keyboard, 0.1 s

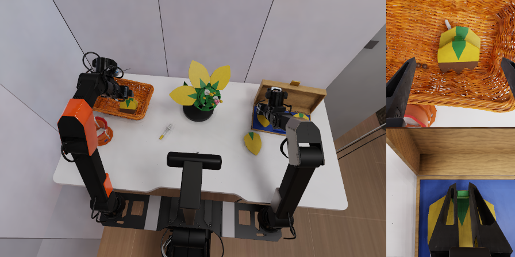R 359 850 560, 16 70 70, 98 -1 -21, 13. L -295 754 555, 4 88 47, 100 -1 -7, 92. Camera 889, 1 89 46, 100 -1 0

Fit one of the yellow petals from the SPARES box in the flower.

R> r3 x13
